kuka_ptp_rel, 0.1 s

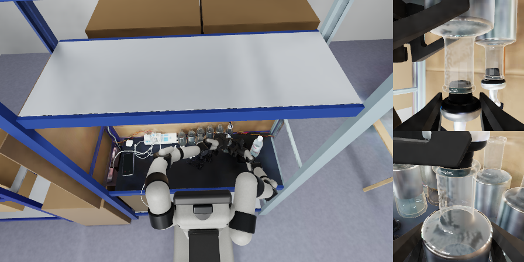R joints -12 35 -28 -58 40 -37 -48, 524 -186 93, 63 78 -8, 78 -63 0, 56. L joints -53 3 -86 -64 -114 5 -12, 523 -180 168, 61 -66 -43, 73 68 0, 33. Camera -182 6 1332, 55 1 -84, -2 -100 -3

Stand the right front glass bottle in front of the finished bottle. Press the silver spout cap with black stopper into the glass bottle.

R: GRIP(14.8)
L: PTP_REL {A1 0.18, A2 -0.17, A3 0.04, A4 0.29, A5 -0.03, A6 -0.05, A7 0.09}
L: GRIP(0.0)
